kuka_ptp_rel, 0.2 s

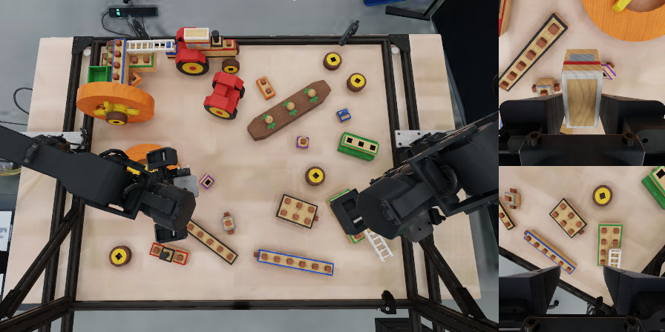R joints 30 81 89 -87 -1 -87, -128 -233 253, -10 15 -98, 44 -88 -18, 51. L joints -22 94 76 -58 -8 -30, -107 128 146, 5 -26 -96, 99 17 0, 31. Camera -172 -22 805, 20 0 -98, -1 -100 0

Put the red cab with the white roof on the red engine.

R: GRIP(51.9)
L: PTP_REL {A1 -10.30, A2 -0.78, A3 -3.90, A4 3.22, A5 -0.03, A6 0.40}
L: GRIP(0.0)
